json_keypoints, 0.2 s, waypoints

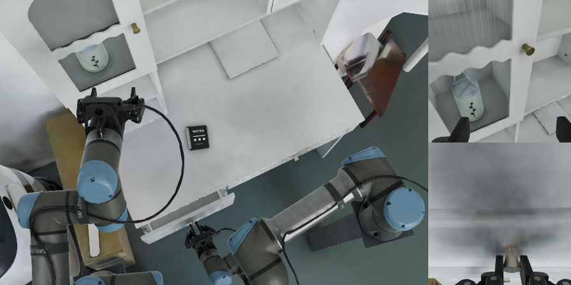R 181 136 -143, 78 14 -61, 18 -98 0, 20. L 436 227 849, 82 -21 -53, -26 -97 0, 88. Camera -47 116 2037, 24 -7 -97, -27 -96 0
{"right": {"points": [87.3, 118.8, -69.2, 177.1, 155.3, -142.8, 184.1, 116.0, -142.8]}, "left": {"points": [337.5, 252.7, 912.1, 422.3, 174.9, 848.4, 449.8, 278.9, 848.9]}}

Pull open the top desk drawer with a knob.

{"right": {"points": [69.4, 115.5, -68.0, 160.3, 144.6, -141.8, 164.7, 120.0, -141.8]}, "left": {"points": [337.6, 252.8, 912.3, 422.5, 175.1, 848.7, 449.9, 278.8, 849.1]}}
